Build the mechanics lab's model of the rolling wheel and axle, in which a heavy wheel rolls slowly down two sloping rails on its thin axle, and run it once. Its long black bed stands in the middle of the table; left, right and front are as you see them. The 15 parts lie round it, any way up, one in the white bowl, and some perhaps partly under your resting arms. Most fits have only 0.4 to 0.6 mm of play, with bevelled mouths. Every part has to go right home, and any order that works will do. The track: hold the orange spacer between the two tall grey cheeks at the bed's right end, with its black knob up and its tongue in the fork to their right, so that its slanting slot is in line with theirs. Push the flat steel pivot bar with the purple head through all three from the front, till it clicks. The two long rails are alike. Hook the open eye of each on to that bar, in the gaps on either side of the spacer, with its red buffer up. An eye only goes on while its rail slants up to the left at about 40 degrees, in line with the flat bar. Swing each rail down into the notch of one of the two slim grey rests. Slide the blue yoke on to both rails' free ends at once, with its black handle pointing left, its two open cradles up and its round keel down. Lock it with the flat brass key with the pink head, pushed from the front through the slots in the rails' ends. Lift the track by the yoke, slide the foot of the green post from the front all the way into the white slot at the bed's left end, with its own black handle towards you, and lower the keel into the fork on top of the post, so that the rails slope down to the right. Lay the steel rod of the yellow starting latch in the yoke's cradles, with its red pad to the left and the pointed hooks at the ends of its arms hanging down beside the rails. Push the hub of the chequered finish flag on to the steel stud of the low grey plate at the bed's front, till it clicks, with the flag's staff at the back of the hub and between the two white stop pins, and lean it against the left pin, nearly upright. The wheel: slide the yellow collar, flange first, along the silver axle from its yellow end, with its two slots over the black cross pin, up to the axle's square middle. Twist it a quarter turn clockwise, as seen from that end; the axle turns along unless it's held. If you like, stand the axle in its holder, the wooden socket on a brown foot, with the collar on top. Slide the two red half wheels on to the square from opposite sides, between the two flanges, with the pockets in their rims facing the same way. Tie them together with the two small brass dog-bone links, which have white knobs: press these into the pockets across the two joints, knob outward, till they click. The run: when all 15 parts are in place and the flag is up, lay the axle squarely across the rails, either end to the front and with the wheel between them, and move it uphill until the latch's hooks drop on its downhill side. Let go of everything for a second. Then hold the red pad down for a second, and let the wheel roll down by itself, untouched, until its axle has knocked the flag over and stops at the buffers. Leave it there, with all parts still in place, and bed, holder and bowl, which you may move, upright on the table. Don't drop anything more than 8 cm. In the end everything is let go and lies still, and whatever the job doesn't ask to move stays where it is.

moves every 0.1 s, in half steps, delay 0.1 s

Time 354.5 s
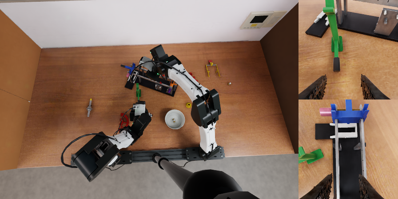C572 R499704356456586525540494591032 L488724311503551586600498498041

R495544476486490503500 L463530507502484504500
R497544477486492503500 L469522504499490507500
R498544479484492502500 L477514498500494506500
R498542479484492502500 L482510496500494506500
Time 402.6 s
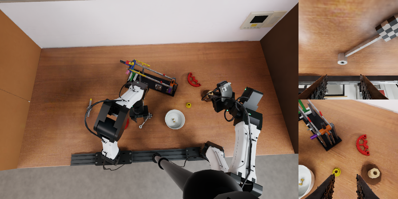C572 R578683316464566566588502547025 L488725288507587451599499511039

R504512490 L496502499
R504512490
R505510491
R504504496
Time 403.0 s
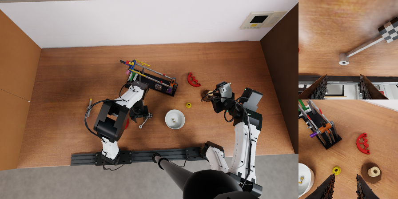C572 R578684315465567565588501547025 L488726288506587451599500512039

hold
hold
hold
hold
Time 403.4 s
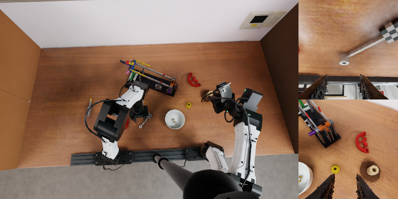C572 R579684315465568565588500547025 L488726288506587451599500512039

L501504496
L501508493
L501518487
L501524482
L500520483
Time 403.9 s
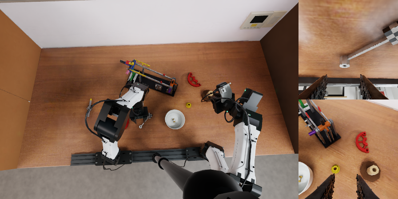C572 R579684315465568565588500547025 L487729286505587451599500511039

L502518486
L503516491
L503516491
L503514491
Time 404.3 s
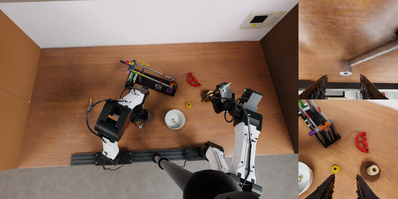C572 R579684315465568565588500547025 L487732283505587451599501511039

L504512493
L504512493
L504512493
L504508496
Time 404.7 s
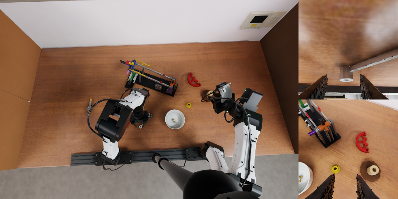C572 R579684315465568565588500547025 L487734282504587451599501511039

L504502496
L506500500
L506498500
L504498501
L504498501
L504498501
L504498501
L504498501
L504498501
L504498501
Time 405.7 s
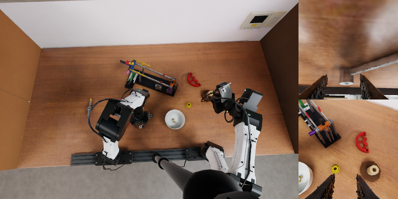C572 R579684315465568565588500547025 L487735282504587450599501511039

hold
hold
hold
L501500501500500500461
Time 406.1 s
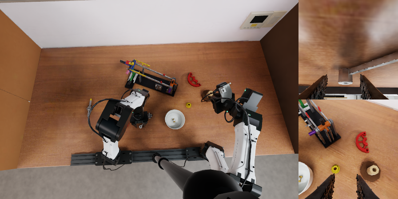C572 R579684315465568565588500547025 L488735282505587450599501512039

L501500501500500500461
L501500501500500500484
L500500503500500500485
L500500503500500500485
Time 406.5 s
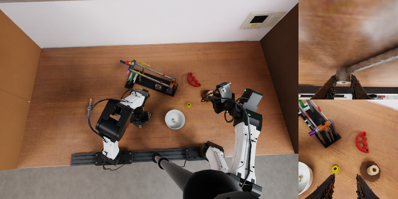C572 R579684315465568565588500547025 L488735282505587450599501512016

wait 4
R485508507497492503500 L500494503
R468516514494484506500 L500490503
R430538527486468512500 L500470503
R396552540483452517500 L500452503
R369566536478444520514 L520444543528496488490
R356568529477440522514 L540440585555492475490
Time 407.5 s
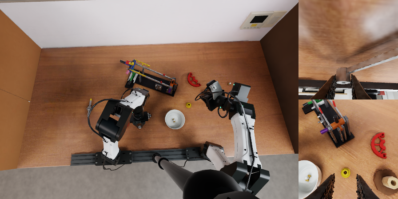C572 R564696319448572545575515564033 L488731281505586449599502512016

R352560514481442520507 L558426624580488463490
R354558505482444519500 L564416636587486458490
R373550495486452517500 L563406631585484457490
R388542490488458516500 L557406617577484457490
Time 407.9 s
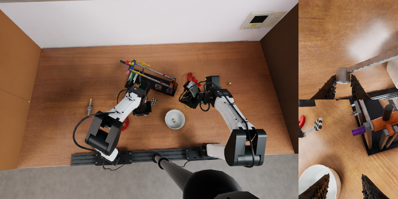C572 R539711317431572511548534581039 L501717309533594504594467509016

R413530490492466514500 L540454585557486466490
R428520492495472511500 L530502564542490473490
R448508500499480510500 L515536536525492482490
R461498507503486508500 L511548524515494487490
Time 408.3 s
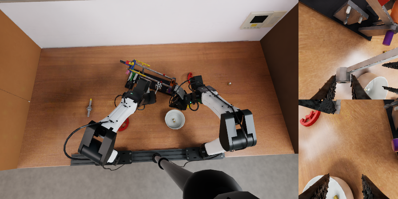C572 R530717313428570496537542583039 L509714323548581534586449500016

R475492512506490508500 L506554514512496490490
R482488516507494507500 L503552511512496490490
R485488516509494505500 L502546507512496490490
R485488516509494505500 L500540506512498490490
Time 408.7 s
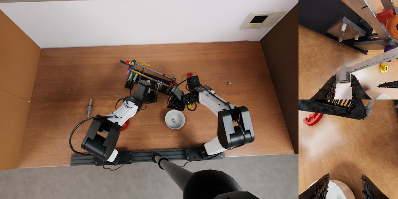C572 R529718313428569495535543583039 L511720328553572544582443495016

R485488516509494505500 L497538500511498491490
R486488517509496505500 L496534496511498491490
R489490512506496506500 L494530494510498493490
R493494504 L493528493510498493490
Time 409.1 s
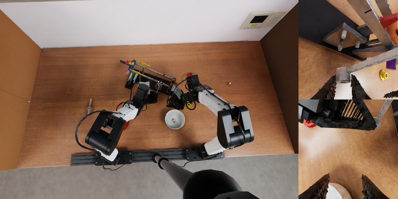C572 R527716314426568496533541585039 L513723330558563552578438490016

R496498502 L491524492510498493490
L490522488508498491490
L488520486507498493490
L488516486507498493490
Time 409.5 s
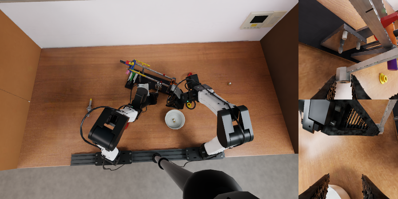C572 R527716314426567496532541585039 L513724330560555557574435485016

L487514485508498494490
L487512485510498493490
L485512483508498494490
L485512481506498494490
